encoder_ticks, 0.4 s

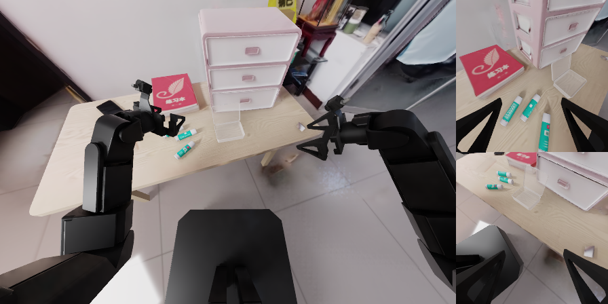R joints -5 45 1 -115 -64 32 70, 464 -234 156, 41 58 -70, 81 -58 0, 99. L joints 7 -20 4 116 33 -16 -63, 551 217 161, 80 -37 -48, -42 -91 0, 99. Torso joints 160. Base. Camera 217 23 483, 50 -1 -87, -1 -100 1
1988,2559,2063,737,1325,2411,2849,99,2128,1824,2094,3363,2425,1867,1337,99,160,0,0,2048

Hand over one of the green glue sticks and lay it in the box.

1988,2559,2062,737,1325,2411,2849,99,2128,1824,2094,3363,2425,1867,1337,99,160,15,9,2041
